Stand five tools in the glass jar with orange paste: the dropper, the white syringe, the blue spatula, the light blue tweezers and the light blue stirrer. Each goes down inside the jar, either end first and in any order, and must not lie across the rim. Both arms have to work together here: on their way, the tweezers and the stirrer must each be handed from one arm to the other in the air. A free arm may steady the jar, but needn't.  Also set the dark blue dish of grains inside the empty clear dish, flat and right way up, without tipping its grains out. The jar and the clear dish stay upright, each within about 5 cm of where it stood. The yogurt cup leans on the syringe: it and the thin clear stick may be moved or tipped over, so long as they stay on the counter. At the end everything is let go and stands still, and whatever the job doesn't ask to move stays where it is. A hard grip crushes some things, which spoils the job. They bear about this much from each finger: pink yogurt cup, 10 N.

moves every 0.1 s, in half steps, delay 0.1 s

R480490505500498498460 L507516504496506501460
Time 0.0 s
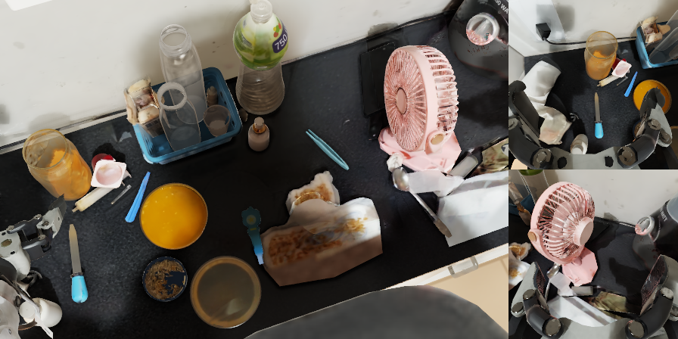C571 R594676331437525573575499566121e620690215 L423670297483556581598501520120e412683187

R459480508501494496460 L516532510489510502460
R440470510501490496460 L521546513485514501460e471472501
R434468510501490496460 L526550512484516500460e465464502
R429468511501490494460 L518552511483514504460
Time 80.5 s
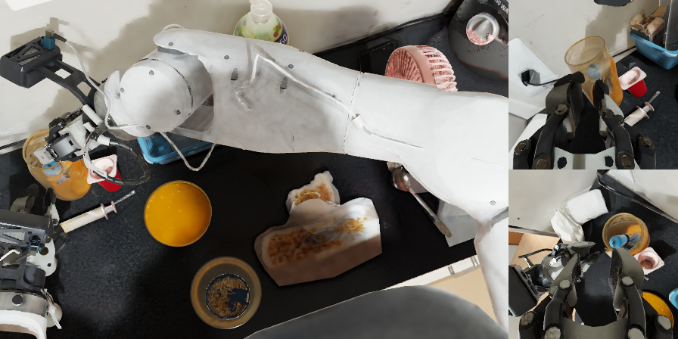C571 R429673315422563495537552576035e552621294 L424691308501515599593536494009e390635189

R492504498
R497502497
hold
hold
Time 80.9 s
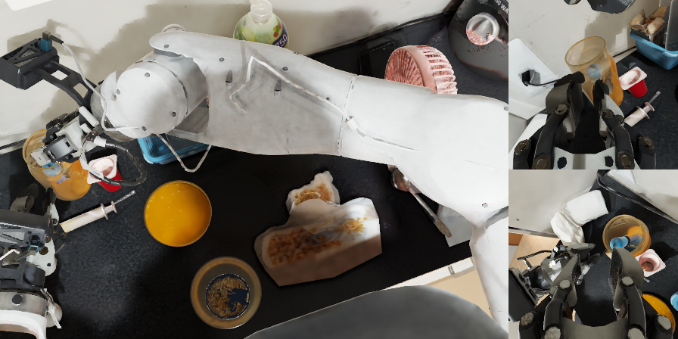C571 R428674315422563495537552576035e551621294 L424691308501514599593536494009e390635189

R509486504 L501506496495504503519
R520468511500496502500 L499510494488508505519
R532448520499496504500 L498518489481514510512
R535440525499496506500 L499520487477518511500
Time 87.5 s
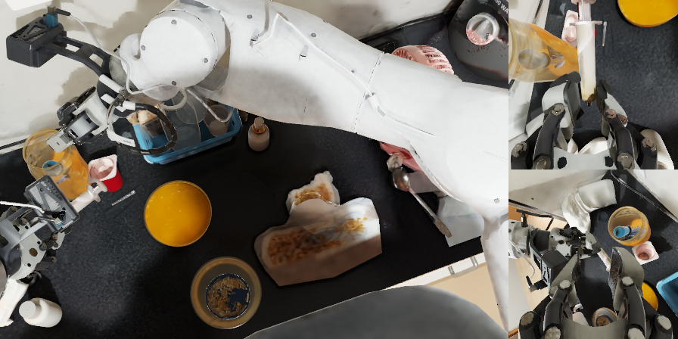C571 R435666316423561482525554580035e554619294 L429700298530573562562535429017e389626188

R489520479501510506500 L508476494524484477490
R501514488 L503482495522484477490
L496484501522484477490
L491486504522482477490
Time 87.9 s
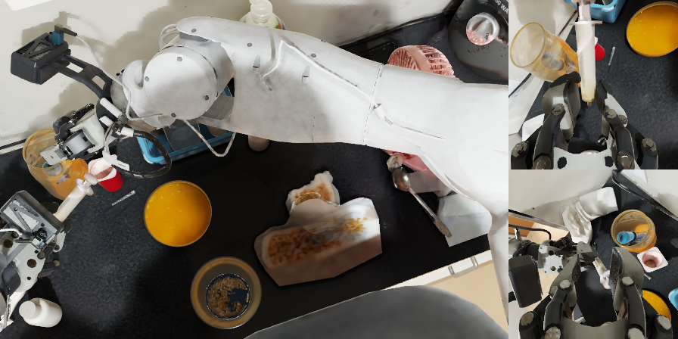C571 R433669313419557487527556579035e556620295 L430694298533554578575535444017e390628180

L483488512522482477490
L480492516520482476490
L467494525518482478490
L469494527515484481490
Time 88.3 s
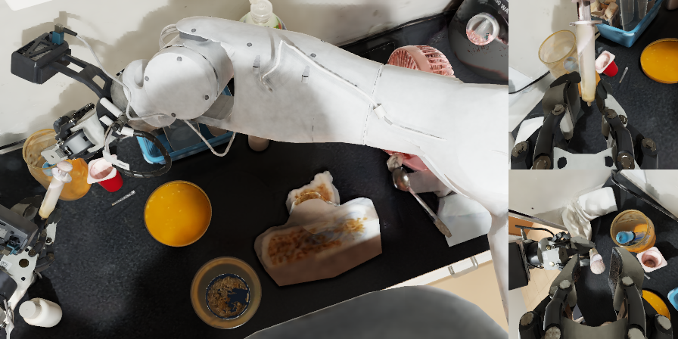C571 R433669314419558487527555579035e556620295 L427690302530534589587529460017e390630178

L477498519509490488490
R490508498 L492502508503496495490
R482512498 L495500503
R481514495 Le501508496
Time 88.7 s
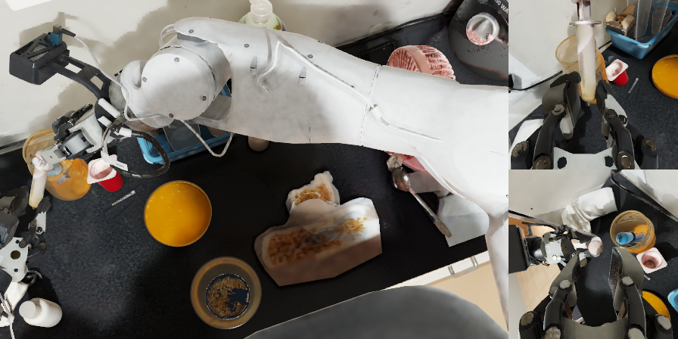C571 R432670314419558487527555579035e555621295 L423690305526527593591524467017e390631180

R486512499
R488510499 L496500501
R490508500
R488506497 L498500501
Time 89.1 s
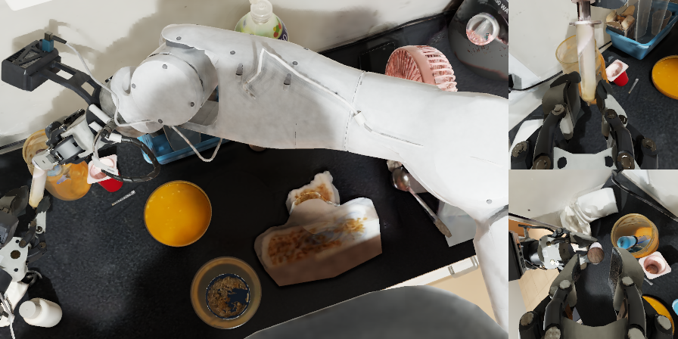C571 R429672313420558487527555579035e552622294 L423690305526526593591524467017e390632180

R488508499 L500500502500498498490
R490506500 L498500501
R496504501
hold
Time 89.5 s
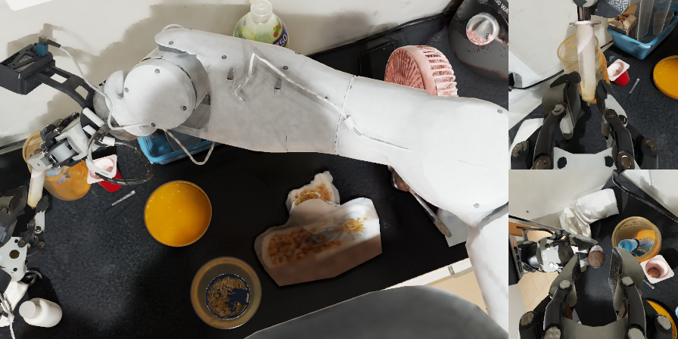C571 R427674313420558487527555579035e550623294 L422690305525526593592524468017e390632180

hold
hold
R500500500500502500475
R500500500500502500475
R500500498500500500483
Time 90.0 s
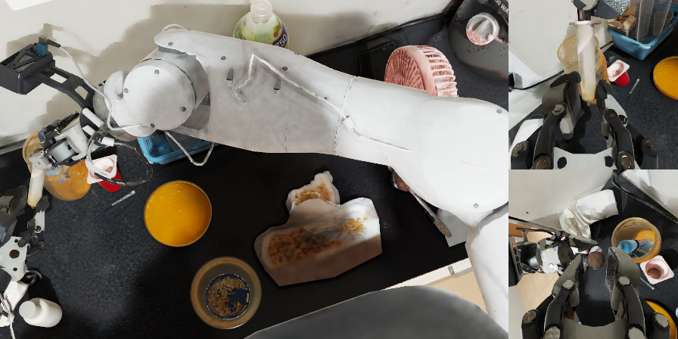C571 R427674313419558487527555579023e550623294 L422690305526526593592524468017e390632180

R500498500500500500493
R500498500500500500493
R500500500500500500493
hold
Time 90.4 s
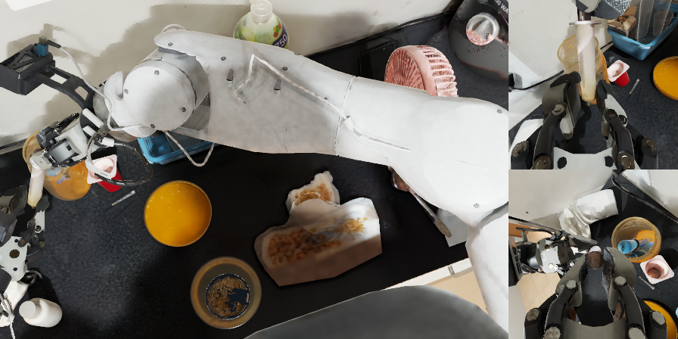C571 R427674313419558487527555579018e550623294 L422690305526526593592524468017e390632180

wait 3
L500500500500500500514
L500500500500500500514
L500500500500500500511
hold
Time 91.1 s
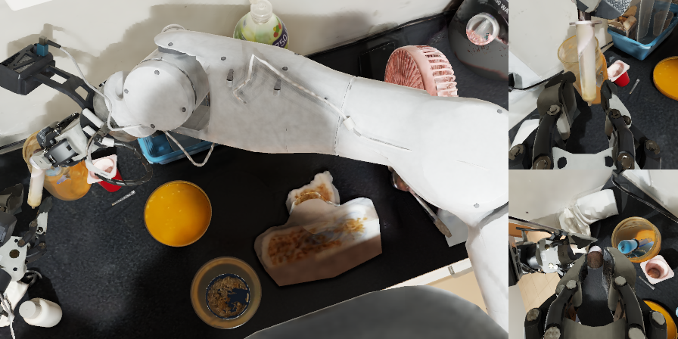C571 R427674313419558487527555579018e550623294 L422690305526526593592523468028e390632180

hold
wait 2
R508480508502498500490 L495494480
R514462518 L489488460
R514440526513494497490 L489486454
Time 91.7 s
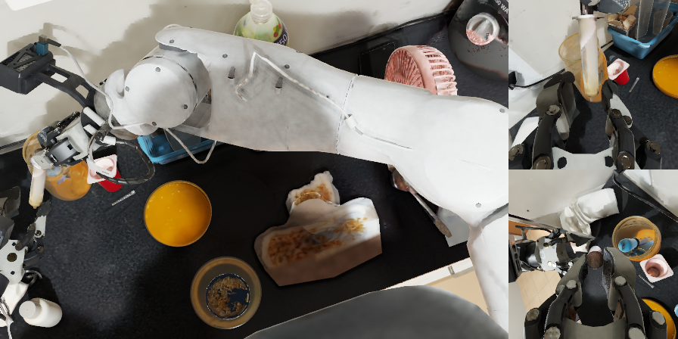C571 R428672313420558487527555579018e550622294 L421689303525526593592524468029e390632178

R510428525522490493490 L492486459
R504440517520494495490 L495490470
R501462515523496491490 L502498499
R499476512530494485490 L509506523
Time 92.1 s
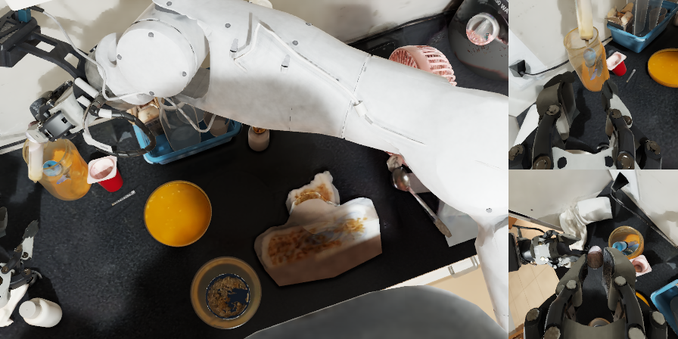C571 R430661317423563490524543587018e549615291 L419687296525526593592523469029e391630170

R489478512533496483490 L507506520
R485486511533498481490 L502502507
R481498512533500481490
R477502511529500482490
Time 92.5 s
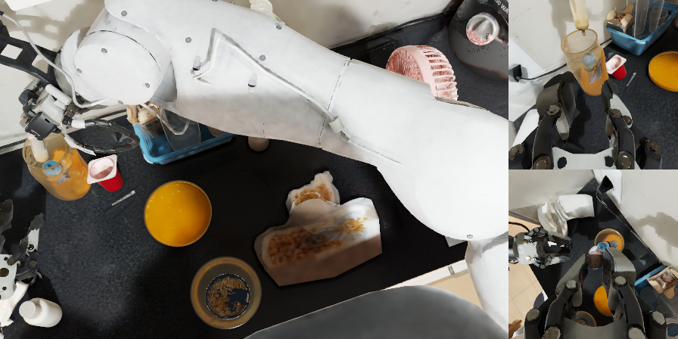C571 R428658320432573504526519595018e543609286 L421688299526526593592523468029e391631173

R482504508519500488490
R484502508515500491490
R487504509512500493490
R486504505510500494490
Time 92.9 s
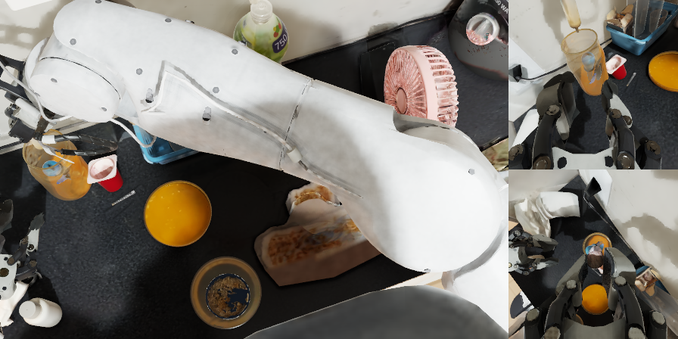C571 R424659321438577514527504596018e535609281 L421688299526526593592523468029e391631173

R490506506510500494490
R488506505510500494490
R488506505510500494490
R491504504507500496490
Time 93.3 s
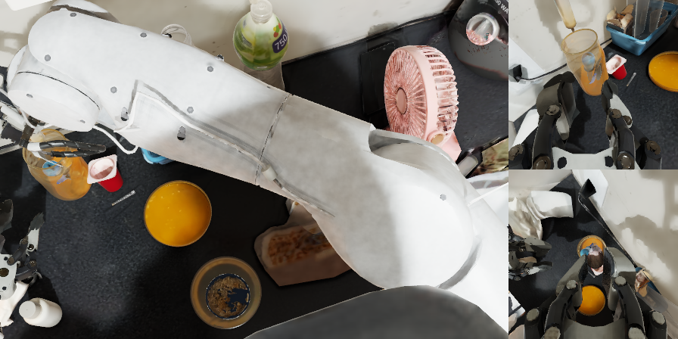C571 R422660322441579519527496596018e530610278 L421688299526526593592523468029e391631173

R496502501
hold
Re501510504
Re501510504
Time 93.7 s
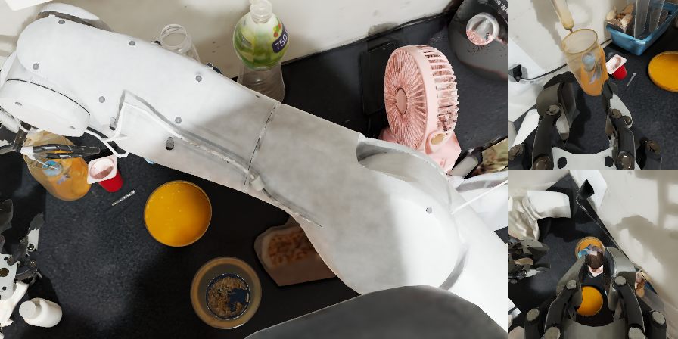C571 R421660323443579522526493596018e528611276 L421688299526526593592523468029e391631173

hold
hold
R501498504
hold
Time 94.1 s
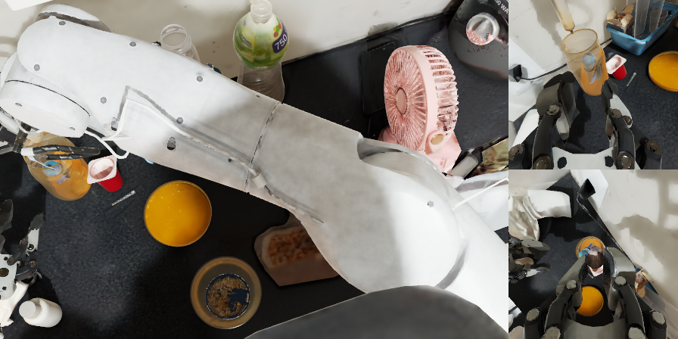C571 R421660323443579521526494596018e528612277 L421688299526526593592523468029e391631173

hold
hold
hold
R500532500
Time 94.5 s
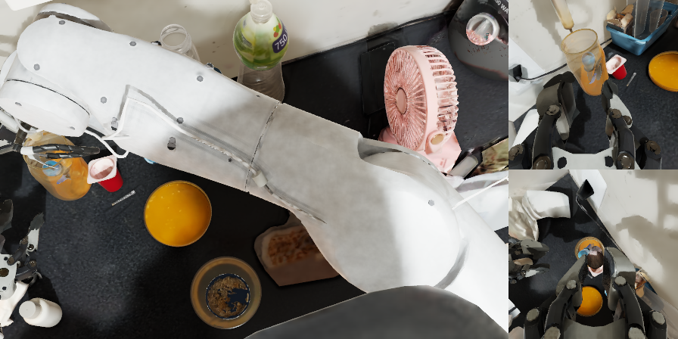C571 R421660323443579521527493596018e528612277 L421688299526526593592523468029e391631173

R500562500
R502562499
R500552498
R498550500
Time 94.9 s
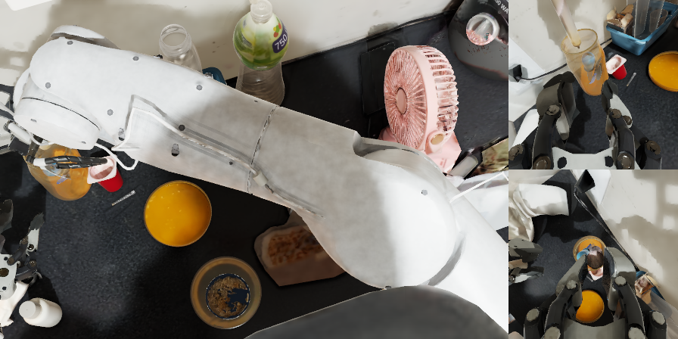C571 R421669323442579521527494596018e529615279 L421688299526526593592523468029e391631173

R500538498
R500534498
R498532500
R500532498
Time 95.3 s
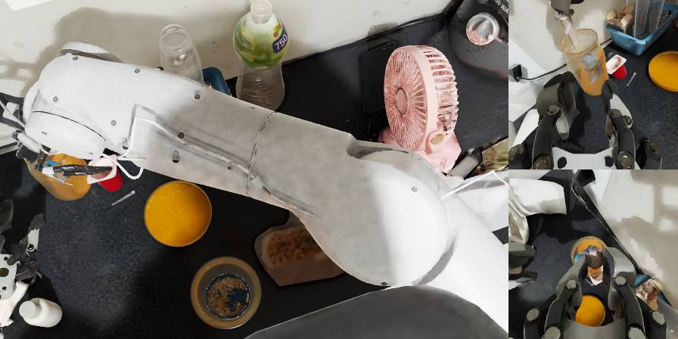C571 R421677323442579521527494596018e529618280 L421688299526526593592523468029e391631173

R500526498
R498522500e501522506
R500522500e501524506
R497518495
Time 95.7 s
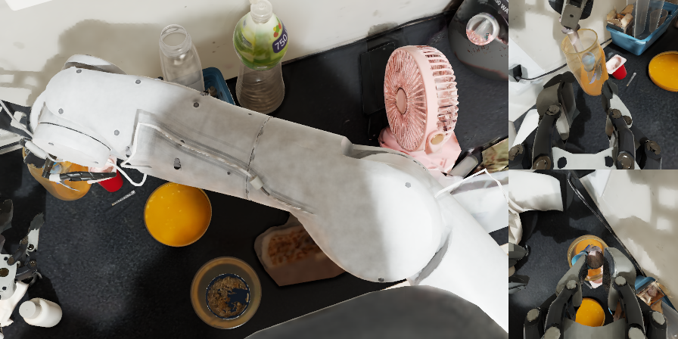C571 R421682323443579522527493596018e529621280 L421688299526526593592523468029e391631173

R499514498
R499512498
R498514500
R498516500
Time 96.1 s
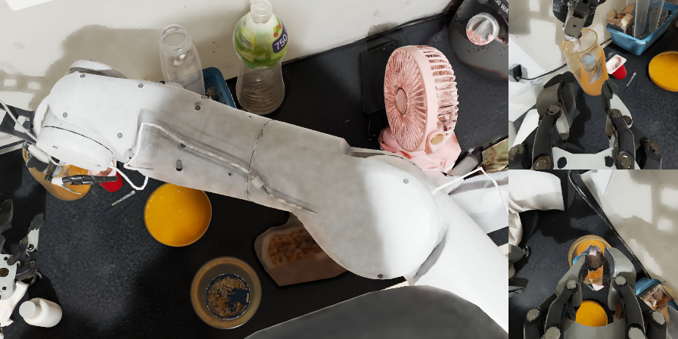C571 R421684323443579521527494596018e529623281 L421688299526526593592523468029e391631173

R498510500
R499502498
hold
hold
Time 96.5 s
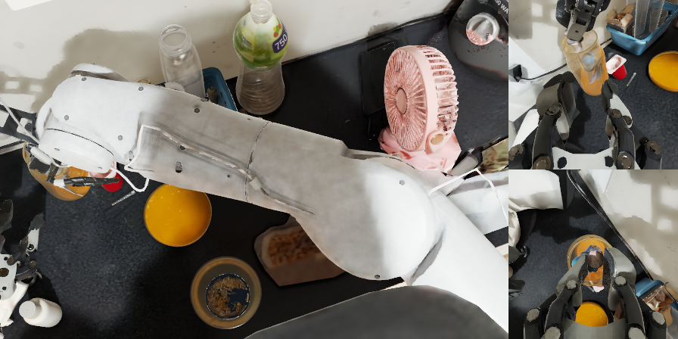C571 R421686323443579521527494596018e528624281 L421688299526526593592523468029e391631173

R500500498500500500514
R500500500500500500509
R500498500500500500505
hold
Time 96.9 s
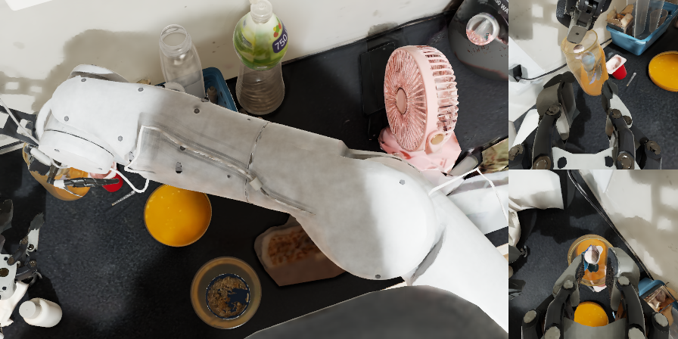C571 R421686323443579521527494596026e529624281 L421688299526526593592523468029e391631173

hold
hold
R500488500
R500474500
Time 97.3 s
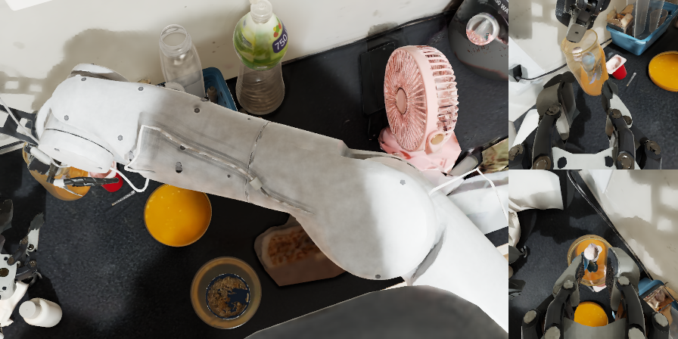C571 R421686323443579521527494596026e529623281 L421688299526526593592523468029e391631173

R500454500
R500440500
R500460502
R499484504
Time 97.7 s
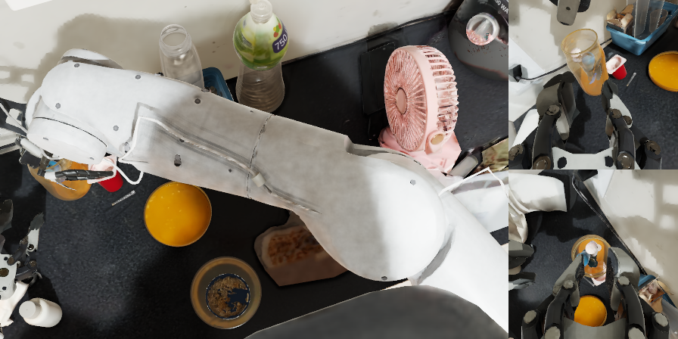C571 R421677322443579521527494596026e529620280 L421688299526526593592523468029e391631173

hold
hold
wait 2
R512488484500500500540 L500500500500500500540
R521480472500500500540 L500500500500500500540
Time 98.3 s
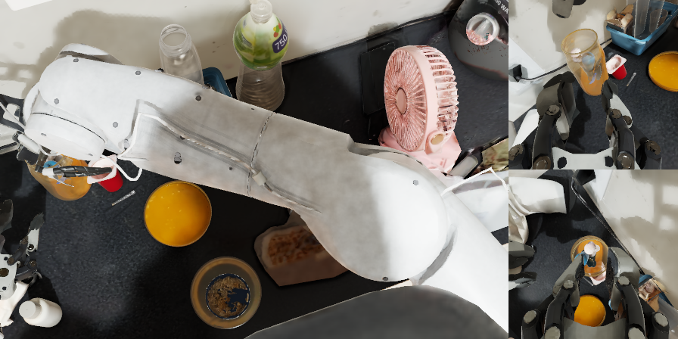C571 R421676322443579521527494596032e530619281 L421688299526526593592523468036e391631173

R521472472502500500540 L500500500500500500537
R518478478502500500524 L500500500500500500518
R513482481500498500512 L500500500500500500507
R510486484
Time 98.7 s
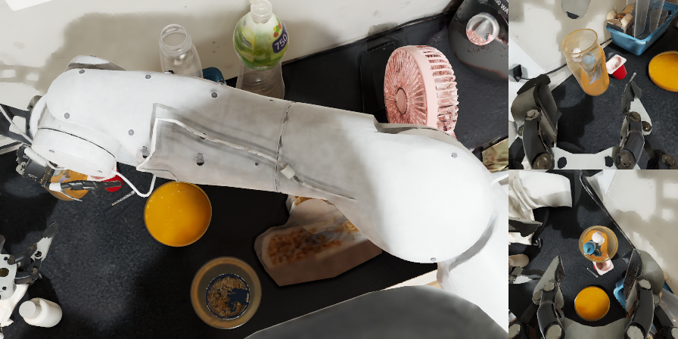C571 R425672317443579522527493596078e536613283 L421688299526526593592523468078e391631173

R509488488
R509490490
R506490493
R506490493
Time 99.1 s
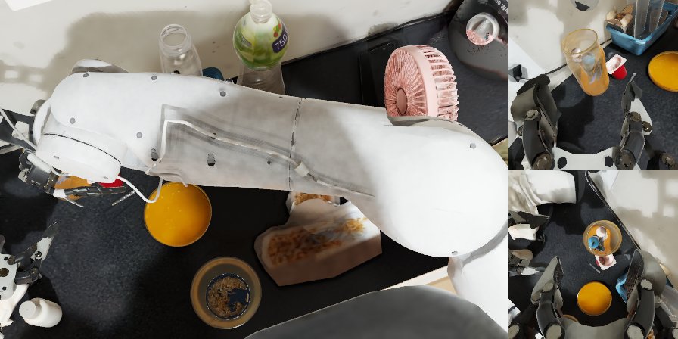C571 R427671315443580521527493596080e538610284 L421688299526526593592523468079e391631173

R506490491e513500507
R506492493e510502509
R501498494
hold
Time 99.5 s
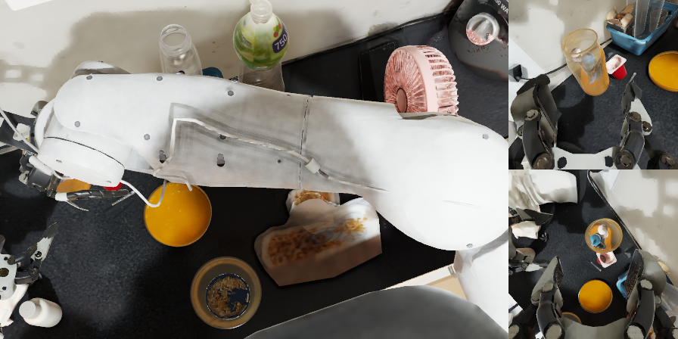C571 R428669314443579521527493596080e540610285 L421688299526526593592523468079e391631173

hold
hold
hold
hold
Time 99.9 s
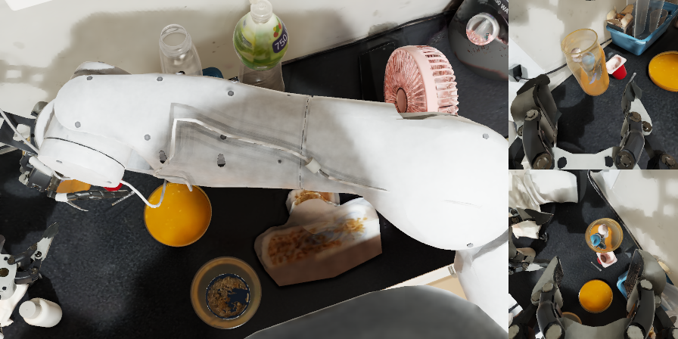C571 R428669314443579521527493596080e540610285 L421688299526526593592523468079e391631173

hold
hold
hold
hold
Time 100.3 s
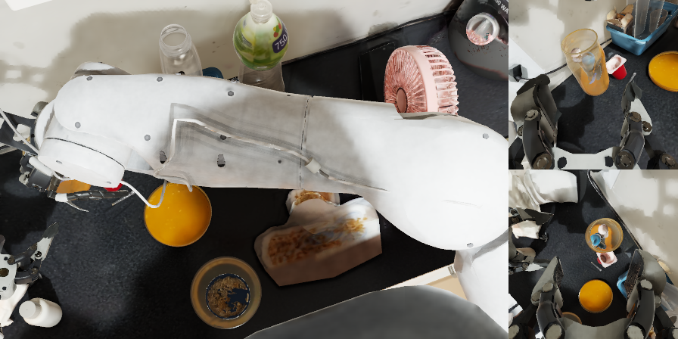C571 R428669313443579521527493596080e540610285 L421688299526526593592523468079e391631173

hold
hold
hold
hold
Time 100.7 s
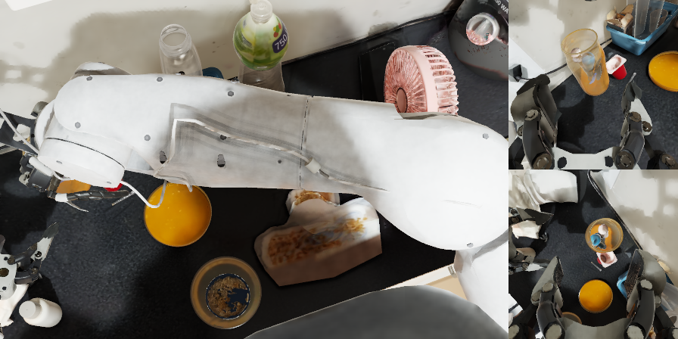C571 R428669313443579521527493596080e540610285 L421688299526526593592523468079e391631173

done
